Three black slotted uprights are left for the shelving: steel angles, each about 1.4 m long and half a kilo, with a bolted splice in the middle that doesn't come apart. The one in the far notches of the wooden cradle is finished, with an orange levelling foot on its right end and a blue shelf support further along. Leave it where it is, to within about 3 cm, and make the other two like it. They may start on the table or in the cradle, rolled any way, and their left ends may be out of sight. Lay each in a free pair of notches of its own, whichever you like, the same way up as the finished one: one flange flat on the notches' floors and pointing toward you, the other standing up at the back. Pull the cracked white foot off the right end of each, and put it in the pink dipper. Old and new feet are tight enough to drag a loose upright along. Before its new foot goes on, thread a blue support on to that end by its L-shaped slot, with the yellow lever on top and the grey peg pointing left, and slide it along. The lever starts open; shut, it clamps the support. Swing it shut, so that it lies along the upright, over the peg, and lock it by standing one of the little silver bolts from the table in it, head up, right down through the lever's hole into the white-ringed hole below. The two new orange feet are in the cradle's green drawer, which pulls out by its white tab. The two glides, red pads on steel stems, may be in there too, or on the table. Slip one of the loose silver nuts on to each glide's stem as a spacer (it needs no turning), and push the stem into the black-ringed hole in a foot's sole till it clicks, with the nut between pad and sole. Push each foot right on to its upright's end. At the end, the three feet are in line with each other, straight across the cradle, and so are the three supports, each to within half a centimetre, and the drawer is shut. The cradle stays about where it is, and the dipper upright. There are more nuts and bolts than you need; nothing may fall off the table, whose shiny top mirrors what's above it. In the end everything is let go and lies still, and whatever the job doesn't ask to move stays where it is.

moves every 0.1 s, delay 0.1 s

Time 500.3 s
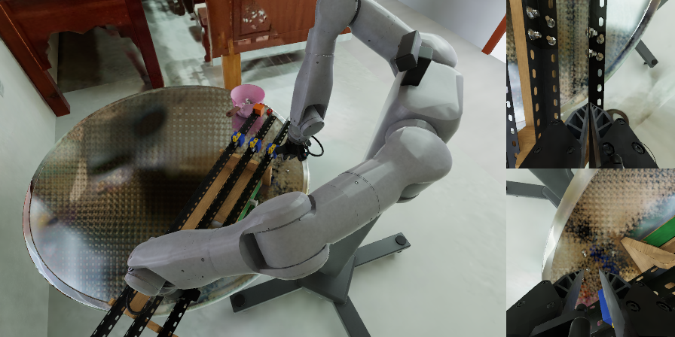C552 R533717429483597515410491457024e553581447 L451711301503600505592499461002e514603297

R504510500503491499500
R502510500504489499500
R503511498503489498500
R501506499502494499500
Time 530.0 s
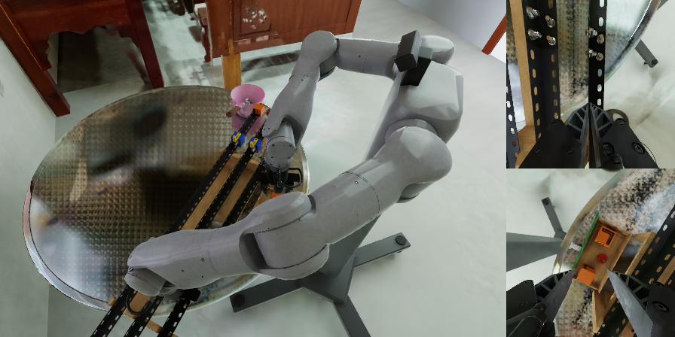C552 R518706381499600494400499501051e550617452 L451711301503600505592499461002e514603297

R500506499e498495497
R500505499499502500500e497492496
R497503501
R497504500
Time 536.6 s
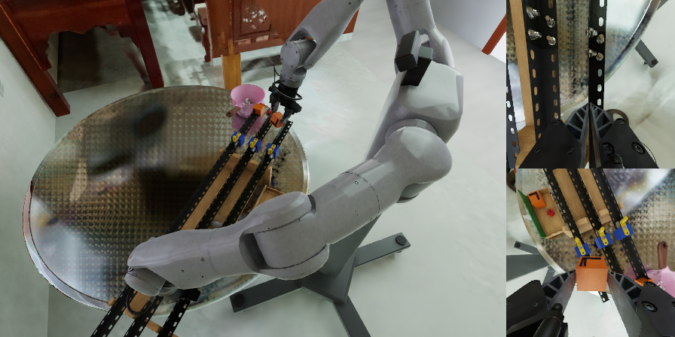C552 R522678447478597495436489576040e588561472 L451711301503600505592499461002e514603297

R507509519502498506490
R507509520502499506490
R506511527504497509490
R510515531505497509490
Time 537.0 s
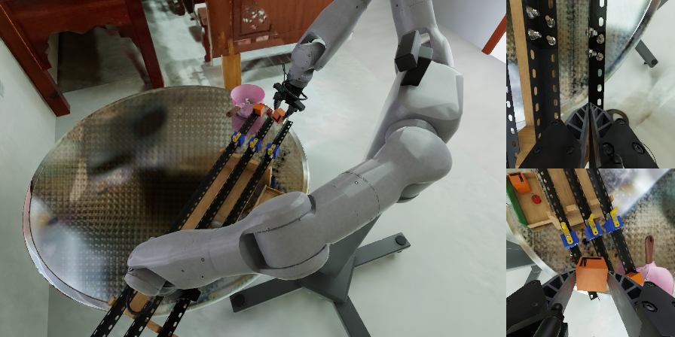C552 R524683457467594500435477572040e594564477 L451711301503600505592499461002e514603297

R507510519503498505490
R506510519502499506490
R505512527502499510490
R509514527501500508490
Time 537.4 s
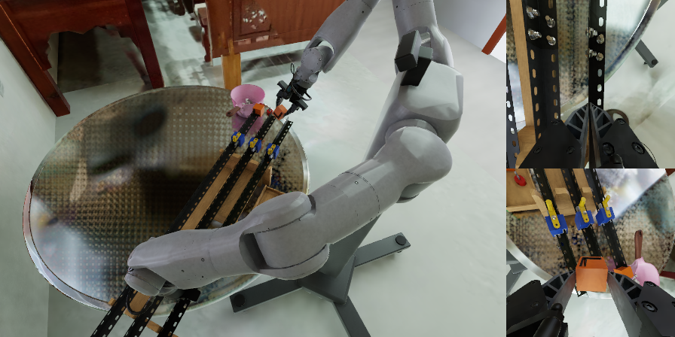C552 R526687467456590503435465568040e599567481 L451711301503600505592499461002e514603297

R507514524500502508490
R503512523500503509490
R505511520499503507490
R503508515499502505490
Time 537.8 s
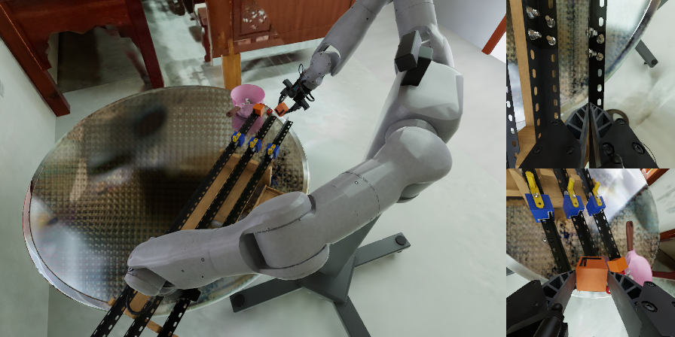C552 R528692477445583504441457568040e604572486 L451711301503600505592499461002e514603297

R501506512498502505490
R500506510497503505490
R501506510498503504490
R501504508499502503490
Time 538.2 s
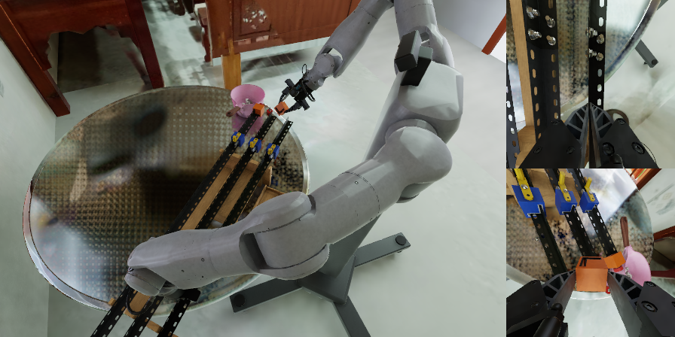C552 R528694481439579504446455571040e607576488 L451711301503600505592499461002e514603297

R501503506499502503490
R500503506498502503490
R500504505498502502490
R500503506499501502490
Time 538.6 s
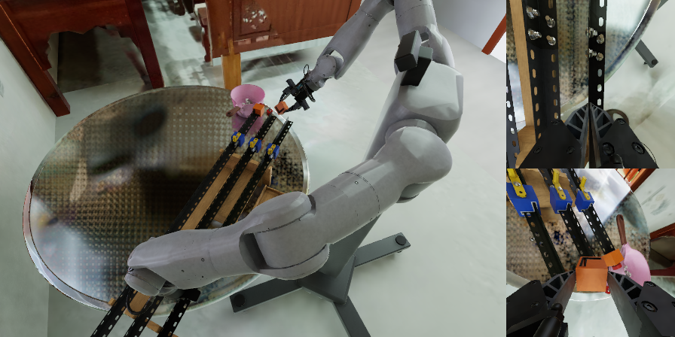C552 R528696484436577503450455574040e609579490 L451711301503600505592499461002e514603297

R500502505499501502490
R500502504
hold
hold
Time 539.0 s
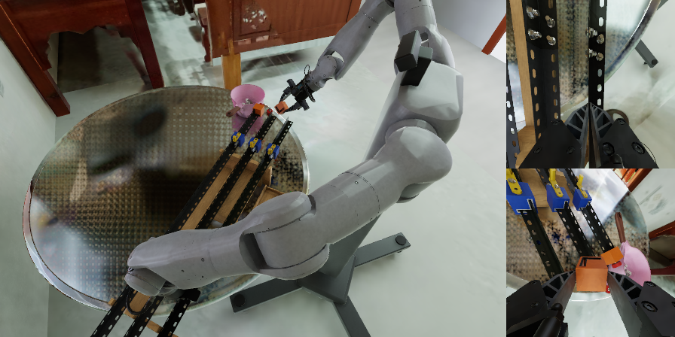C552 R529697485435576503451455575040e610581491 L451711301503600505592499461002e514603297

hold
R499499501
hold
R498504509496504506490
R498509518492508512490
R501515523490510513490
R502516523490510513490
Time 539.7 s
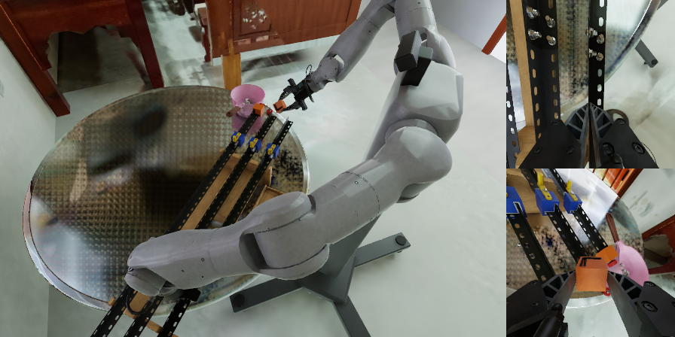C552 R527698489426568502462456581040e613587493 L451711301503600505592499461002e514603297

R502517524490510513490
R503518523490510513490
R503518523490511512490
R504520522490510511490
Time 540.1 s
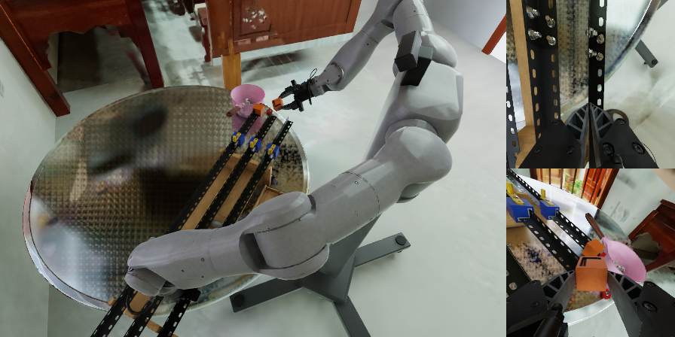C552 R525702498414551504482463591040e617600496 L451711301503600505592499461002e514603297

R504520522491509512490
R504521521491509512490
R503521519490508511490
R502521517490507511490e493538495
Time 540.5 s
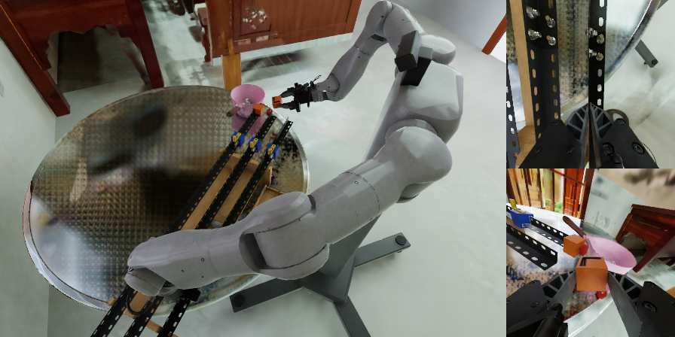C552 R525707509407534512503475597040e612613496 L451711301503600505592499461002e514603297

R501520517491508512490e499541493
R504520519491509512490
R503521517491508511490
R504519518491509510490
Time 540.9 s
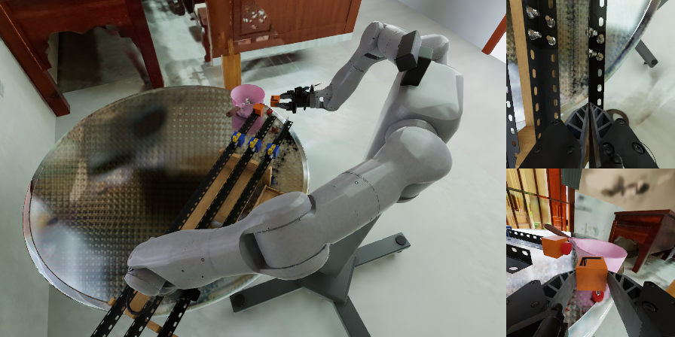C552 R524712517403517519517491598040e612628493 L451711301503600505592499461002e514603297

R506516510494506505490
R499512503497502502490
R491507504
R489506503499501502490e499515492
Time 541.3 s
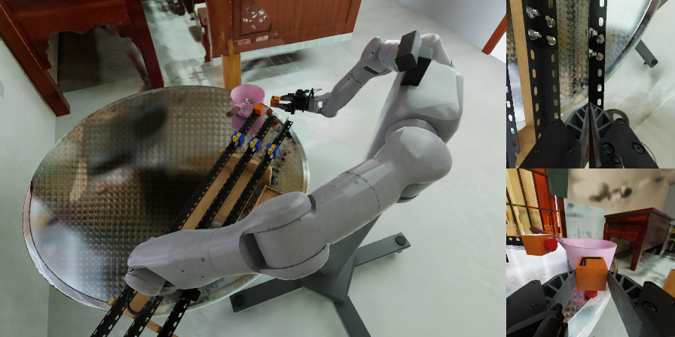C552 R524717522404511525525499597040e615639488 L451711301503600505592499461002e514603297

R491505501e502513493
R495506500
R495504500
R494503500
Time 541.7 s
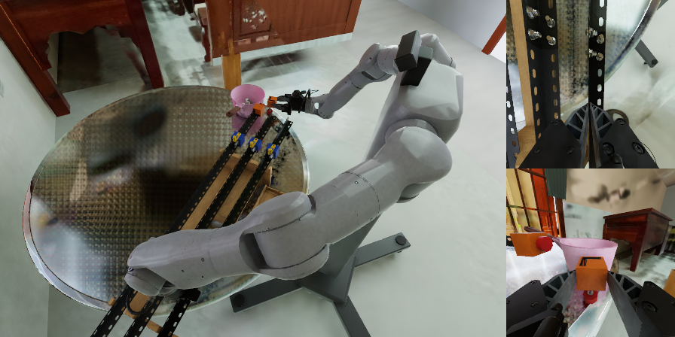C552 R521718523404510526526500597040e614644486 L451711301503600505592499461002e514603297

R494502500
R494503500
R494502500e503507496
R497502499e505506497
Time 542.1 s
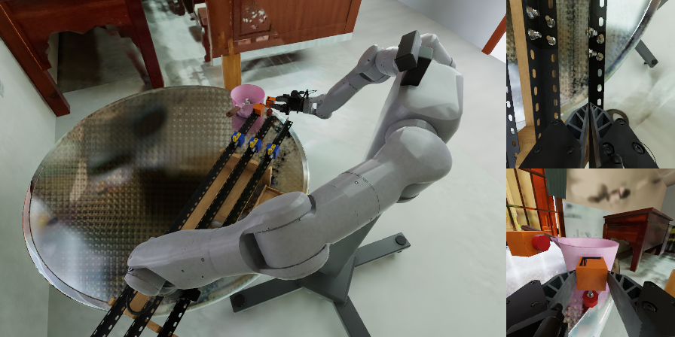C552 R518719523404510525525500597040e613645485 L451711301503600505592499461002e514603297

R501502501
R501502500
hold
hold
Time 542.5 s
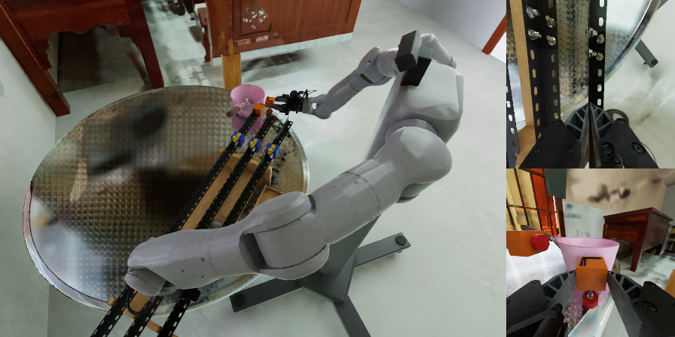C552 R518719523404510525526500597040e614647484 L451711301503600505592499461002e514603297

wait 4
R500503498
R501505498
R501504499
R500502500
R500502500
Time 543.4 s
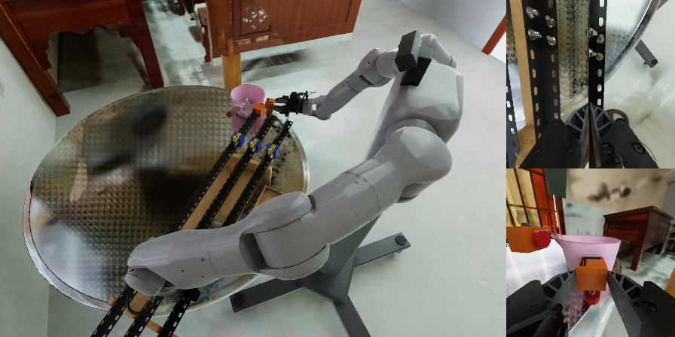C552 R518721523404510525525501597040e613648483 L451711301503600505592499461002e514603297

R500503500
R500504501e504508494
R500504501e505509494
R503506501
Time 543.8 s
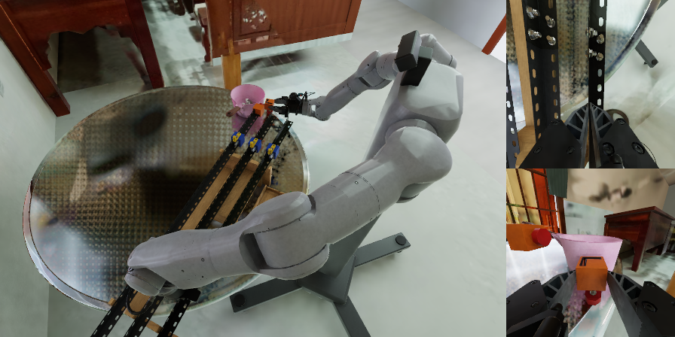C552 R518721523404510525525500597040e613650482 L451711301503600505592499461002e514603297

R502505500
hold
hold
hold
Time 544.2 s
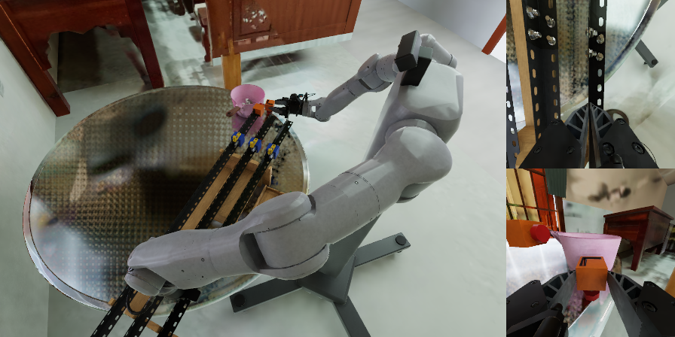C552 R518723523404510525525500597040e613651481 L451711301503600505592499461002e514603297

hold
R501502500
R501503501
R501505500
R500505500
R500505500
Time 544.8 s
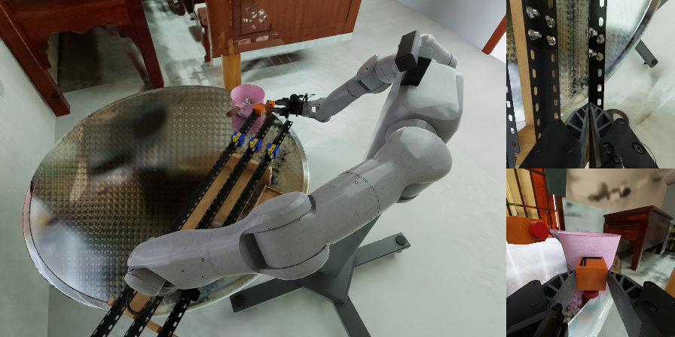C552 R519724523404510525525500597040e613653480 L451711301503600505592499461002e514603297

R500505500
R501506499
R501506499e501508493
R500504499e503506494
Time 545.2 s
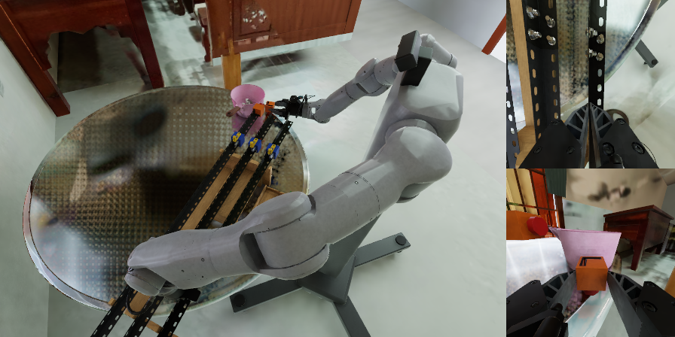C552 R518726523404510525525500597040e612654478 L451711301503600505592499461002e514603297

R501503500
R502503500
R502503499
R502503499
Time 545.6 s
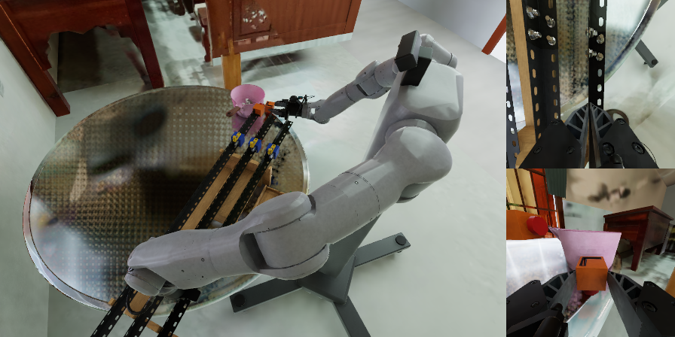C552 R518726523404509525525500597040e612656477 L451711301503600505592499461002e514603297

R502503499
R502503500
R502503499
R501503500
R501503500
R502503499
R502503499
R501503499
R501503499
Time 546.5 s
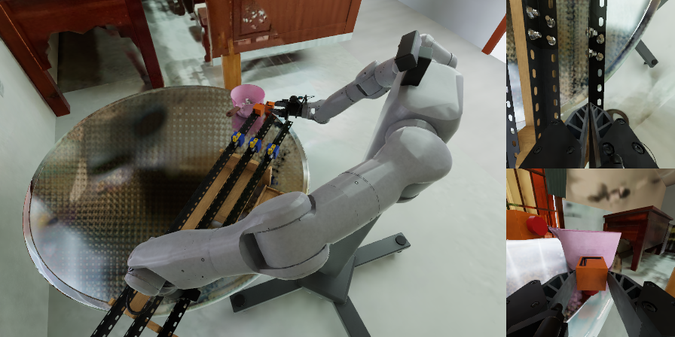C552 R518726523404509526526500597040e612656477 L451711301503600505592499461002e514603297

R502503499
R503494499
R503486499
R503479500
R502476502
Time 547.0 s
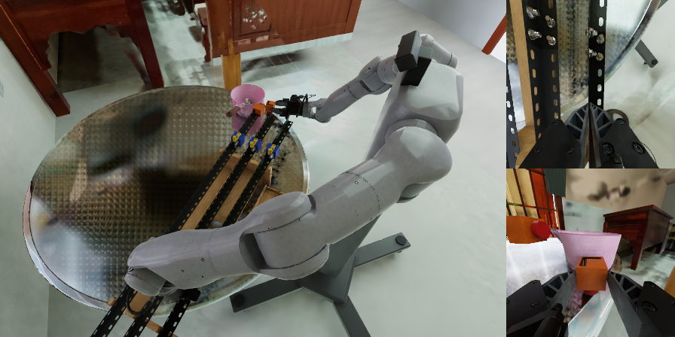C552 R519723522404510526526501597040e615652480 L451711301503600505592499461002e514603297

R502484501
R501492501
R499498500
R499498500
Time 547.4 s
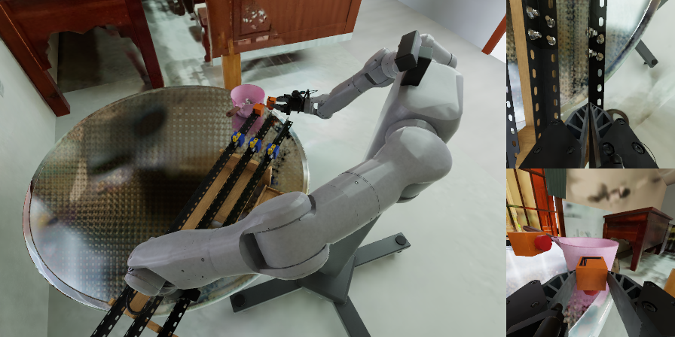C552 R520718523404510526526501597040e619647484 L451711301503600505592499461002e514603297

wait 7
R504498495508500497490
R509497491515501494490
R511495488516501494490
R511494489516502494490
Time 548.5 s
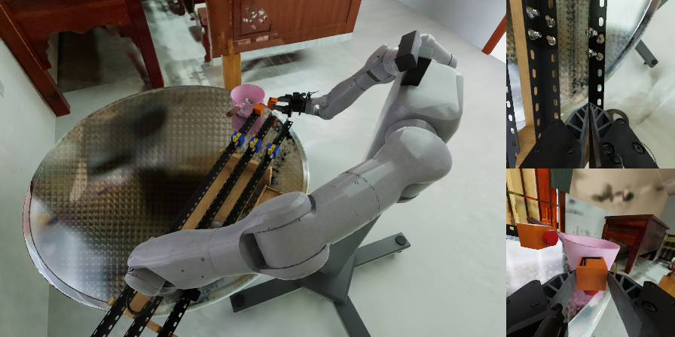C552 R522718520405512528526485595040e621644485 L451711301503600505592499461002e514603297

R511496489516502494490
R511496489516501494490
R511497489517502493490
R512497489517502493490
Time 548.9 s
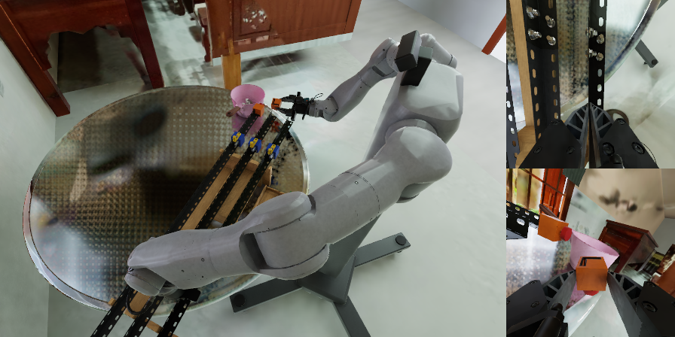C552 R526716516407512534526459587040e624640488 L451711301503600505592499461002e514603297

R512498487516502494490
R512498488516502494490
R512498487516501493490
R512498488516502493490
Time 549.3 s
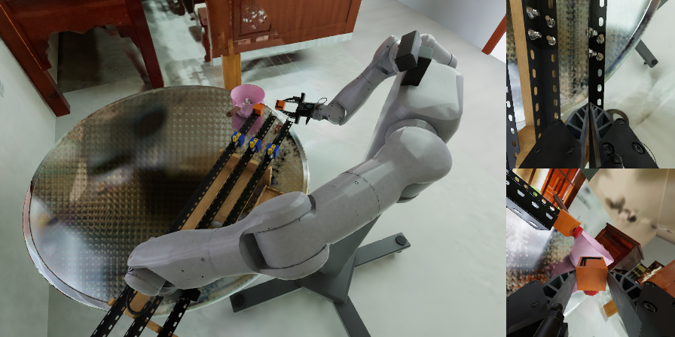C552 R530714511409511539524436573040e626638488 L451711301503600505592499461002e514603297

R512498488516502494490
R511498487516501494490
R512498488517502493490
R512498488517502493490
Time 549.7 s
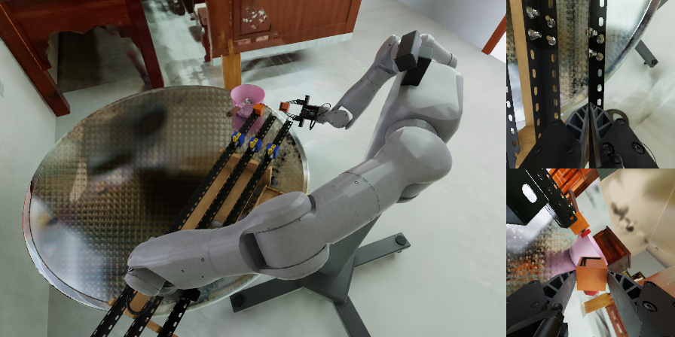C552 R535713507411509544519418554040e628637488 L451711301503600505592499461002e514603297

R512498486516502493490
R512498487516502493490
R511498487516501494490
R511498487516501494490
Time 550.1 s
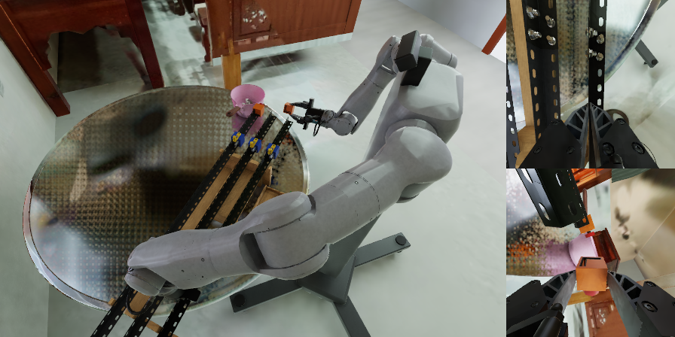C552 R540711502413505549511406531040e629638488 L451711301503600505592499461002e514603297

R511499486516502493490
R511498485516502493490
R507499484513501495490
R503500485509500496490e506509494
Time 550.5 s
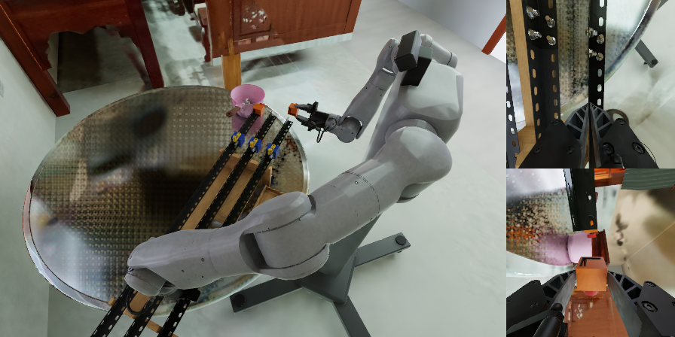C552 R544709498415501552503400507040e629639487 L451711301503600505592499461002e514603297

R501501488505500498490e508507494
R502502492
R499502492
R497500493
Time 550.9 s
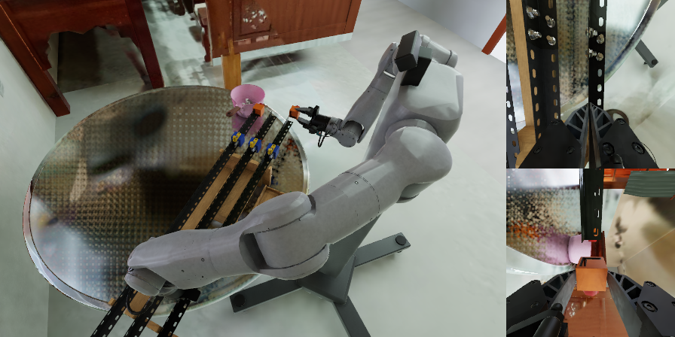C552 R544710494415500553500400500040e631642485 L451711301503600505592499461002e514603297

R497499494
R497500495
R497500495e507505495
R498500495e508505495
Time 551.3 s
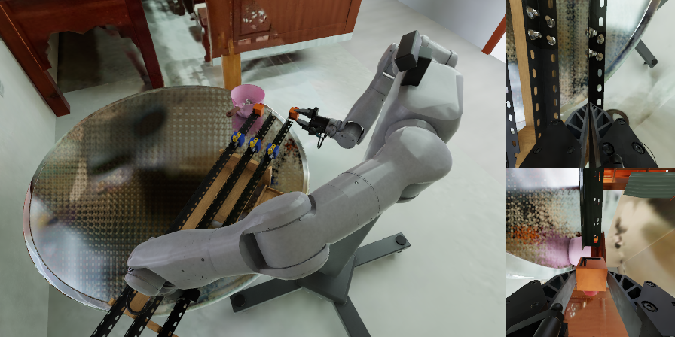C552 R543709492415500552501400500040e631643485 L451711301503600505592499461002e514603297

R502502497
R501502497
hold
hold
